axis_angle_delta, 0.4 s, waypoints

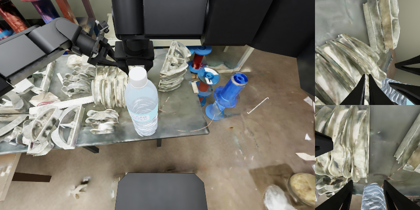R 534 93 120, 1 6 -100, 11 -99 -5, 50. L 590 162 105, -4 -78 -62, -36 -57 74, 6. Base. Camera 219 25 456, 50 0 -87, 1 -100 0

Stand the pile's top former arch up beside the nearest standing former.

right position: 0.7 -4.0 2.7; rotation: 0.98 -0.03 -0.21 6.4; gripper: 6.6
left position: 0.4 0.3 2.2; rotation: 0.36 -0.53 -0.77 5.1; gripper: 3.0
base: 0.0 0.0 -0.1
